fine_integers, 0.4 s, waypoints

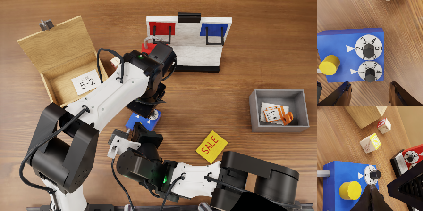R 243 85 78, 86 25 -44, 51 -40 76, 0. L 298 58 87, 1 -1 -100, 85 -52 1, 36. Camera 12 24 910, 33 0 -94, -2 -100 -1
24295,8544,7822,19007,14448,13843,0,29845,5779,8663,27318,15295,110,3589

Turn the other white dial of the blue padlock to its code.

24282,8555,7802,19009,14452,13847,0,28874,4164,8476,27433,15144,89,3646
